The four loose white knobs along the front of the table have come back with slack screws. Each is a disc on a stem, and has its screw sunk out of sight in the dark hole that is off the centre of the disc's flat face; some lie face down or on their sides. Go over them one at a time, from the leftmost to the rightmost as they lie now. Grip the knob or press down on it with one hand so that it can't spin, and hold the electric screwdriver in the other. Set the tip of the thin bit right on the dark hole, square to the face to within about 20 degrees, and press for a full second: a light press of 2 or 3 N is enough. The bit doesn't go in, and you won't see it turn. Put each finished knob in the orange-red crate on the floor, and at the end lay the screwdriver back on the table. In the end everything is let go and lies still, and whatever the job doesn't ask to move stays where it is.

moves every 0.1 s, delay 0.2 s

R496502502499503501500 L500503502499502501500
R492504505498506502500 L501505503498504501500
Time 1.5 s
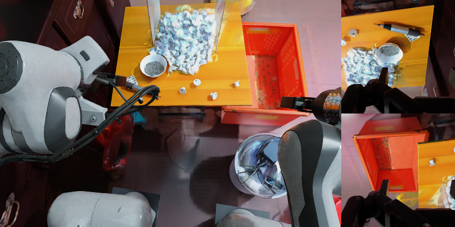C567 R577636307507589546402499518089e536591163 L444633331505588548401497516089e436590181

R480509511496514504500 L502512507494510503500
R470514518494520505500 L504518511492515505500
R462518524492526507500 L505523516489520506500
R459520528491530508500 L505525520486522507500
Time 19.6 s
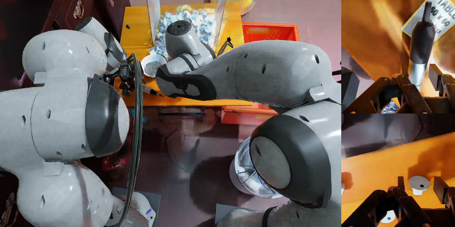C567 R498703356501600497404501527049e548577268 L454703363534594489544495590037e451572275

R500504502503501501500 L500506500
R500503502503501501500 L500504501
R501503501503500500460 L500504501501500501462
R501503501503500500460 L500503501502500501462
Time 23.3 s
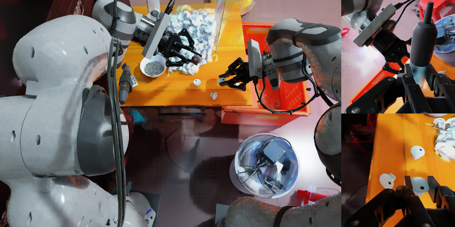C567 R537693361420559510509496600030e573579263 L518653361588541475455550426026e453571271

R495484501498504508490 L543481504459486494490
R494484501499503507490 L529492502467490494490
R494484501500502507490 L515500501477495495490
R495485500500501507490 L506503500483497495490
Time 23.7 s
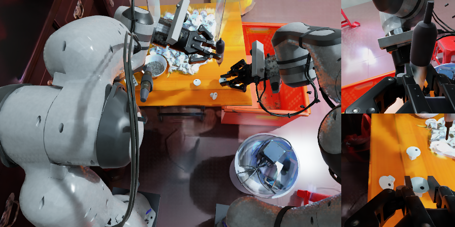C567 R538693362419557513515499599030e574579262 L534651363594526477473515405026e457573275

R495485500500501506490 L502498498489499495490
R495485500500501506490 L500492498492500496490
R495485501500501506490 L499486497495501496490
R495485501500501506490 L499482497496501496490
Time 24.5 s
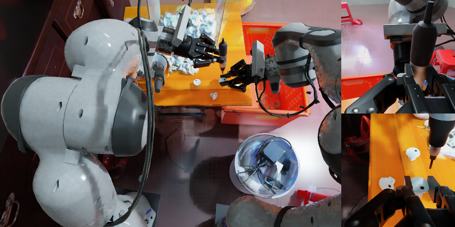C567 R537692361418555513516500599030e574579262 L535657364595522478477503403026e460576279

R497488501501500504490 L500481496497502496490
R497488502501500504490 L500481496497502496490
R497488502501500504490 L500481497497502496490
R497488502501500504490 L500482497497501496490
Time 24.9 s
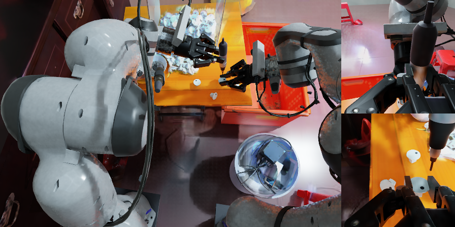C567 R537692361417555513516501599030e574579262 L535657363595522478477503403026e460576279

R497488502501500503490 L500482497497501496490
R497488502501500503490 L500482497497501496490
R498489502 L500482497498501496490
R498490502 L500482497498501496490
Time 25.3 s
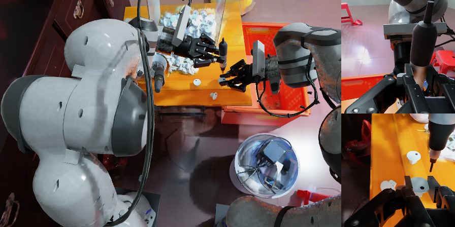C567 R537691361417554513516501599030e574579262 L535657364595522478477502403026e459576279

R498490502 L499485498498501497490
R499491502 L499486498498501498490
R499494502 L499486498
R500496501 L499486498
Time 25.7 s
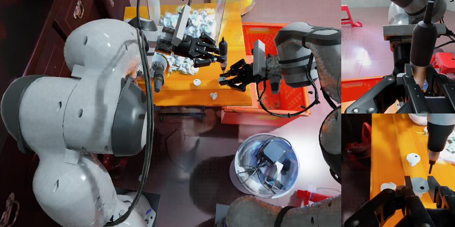C567 R536690361416553513516501599030e574579262 L535656363595520477477502403026e459576279

L500486498
L500486498
L499487499
L499488499
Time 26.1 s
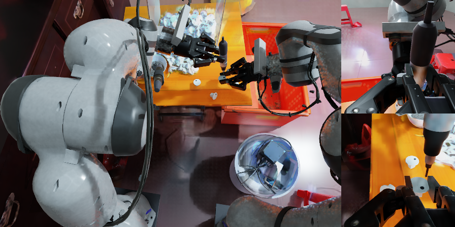C567 R536688362416552513516500599030e574578261 L535655363595519477476501403026e459576279

L499488499
L500489499
L500489499
L500489499
L500489499
L500489499
L500490499
L499493500
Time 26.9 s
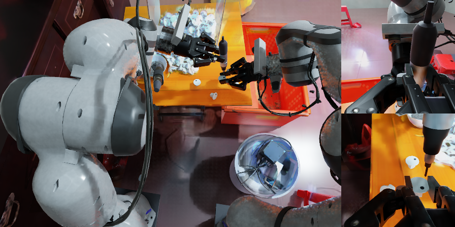C567 R536688362416552513516500599030e574578261 L535654363595519477476501403026e459576279

L499496500
hold
hold
hold
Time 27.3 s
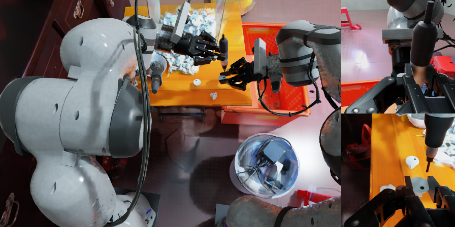C567 R536688362416552513516500599030e574578261 L535652363595518477476501403026e459575279

L499506500
L499510500
L499513500
L499515500
L500517499
L501517499
L501514499
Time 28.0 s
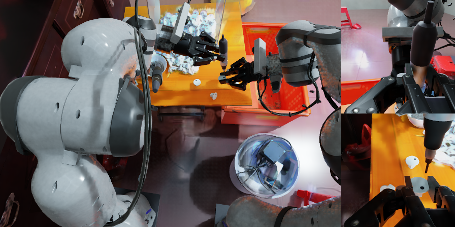C567 R536688362416552513516500599030e574578261 L535654363595519476476500403026e459576279

L502513499
L502512499
L502511499503501499490
L503511499503501498490
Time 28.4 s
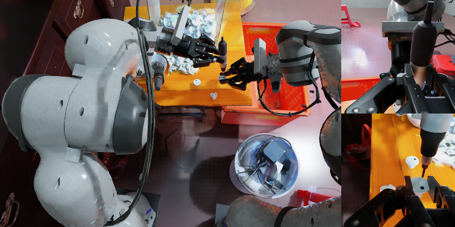C567 R536688362416552513516500599030e574578261 L535656363595519476476499403026e460576280

L503510499503501498490
L503509500
L502508500
L502507500
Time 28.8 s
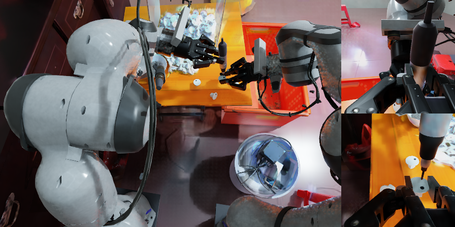C567 R536688362416552513516500599030e574578261 L535657363595519476476499403026e460576281

L502507500
L502507500
L502507500
L502506500
L501505500
